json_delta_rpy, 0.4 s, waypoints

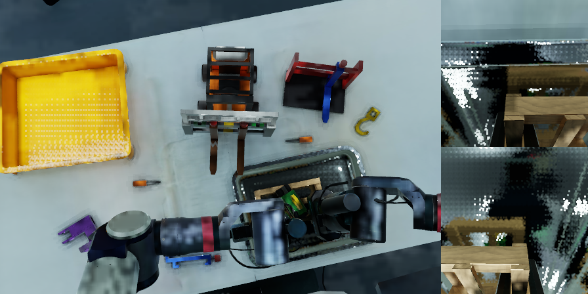R 147 -218 27, 0 20 -98, -100 -1 0, 14. L 146 -113 25, 1 -19 -98, 100 1 1, 14. Camera 172 24 992, 20 -4 -98, -19 -98 0

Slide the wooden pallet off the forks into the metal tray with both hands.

{"right": {"position": {"x": 0.0, "y": -0.8, "z": -4.5}, "rotation": {"roll": -0.1, "pitch": 0.0, "yaw": -0.1}, "grip": 0.00}, "left": {"position": {"x": -0.2, "y": -0.8, "z": -3.7}, "rotation": {"roll": -0.1, "pitch": 0.1, "yaw": -0.1}, "grip": 0.00}}
